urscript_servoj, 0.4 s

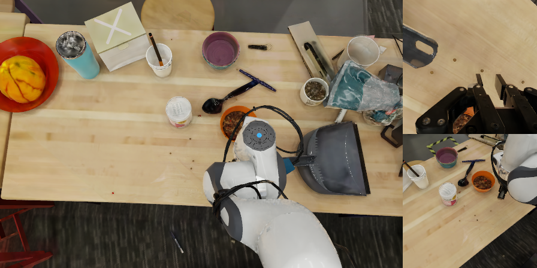R joints -8 7 10 -144 -3 151 -25, 459 21 48, -2 -1 -100, -49 87 0, 25. Camera 303 148 1130, 22 0 -98, -1 -100 0
servoj([-0.1452, 0.1233, 0.1803, -2.5079, -0.0595, 2.6312, -0.4311])
rq_move(183)

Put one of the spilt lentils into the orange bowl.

servoj([-0.1469, 0.2003, 0.1620, -2.5251, -0.0943, 2.7461, -0.4301])
rq_move(185)
